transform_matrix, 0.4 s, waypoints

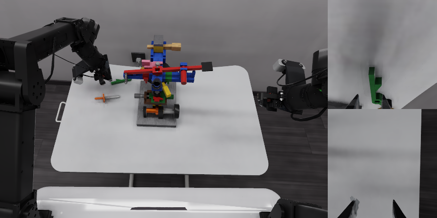R 306 -307 190, 40 20 -89, 1 -98 -22, 34. L 494 192 50, 8 -26 -96, 96 29 0, 23. Camera 0 -1 700, 48 -2 -88, 1 -100 3
right matrix: 0.917 0.015 0.398 0.306 -0.073 -0.976 0.204 -0.307 0.392 -0.216 -0.894 0.190; gripper: 0.034
left matrix: -0.281 0.957 0.077 0.494 0.921 0.292 -0.258 0.192 -0.269 -0.002 -0.963 0.050; gripper: 0.023

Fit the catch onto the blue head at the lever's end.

right matrix: 0.917 0.015 0.399 0.306 -0.073 -0.976 0.203 -0.307 0.393 -0.215 -0.894 0.190; gripper: 0.035
left matrix: -0.282 0.957 0.074 0.494 0.923 0.291 -0.253 0.190 -0.263 -0.003 -0.965 0.040
